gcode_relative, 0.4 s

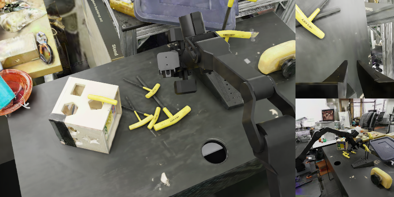R 599 -56 94, 60 5 -80, 78 -23 58, 13. Camera 95 264 783, 51 -24 -83, -42 -91 0

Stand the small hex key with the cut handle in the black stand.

G91 G1 X6.0 Y35.6 Z-13.4 A14.5 B6.0 C-11.9 S13.5
